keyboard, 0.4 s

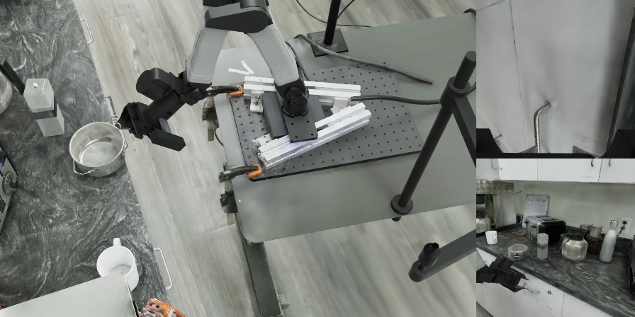R -286 1219 884, -70 67 -26, -62 -75 -23, 43. Camera 1334, 0 84 54, 100 0 0

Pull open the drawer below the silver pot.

> a4 f10 s1 l1
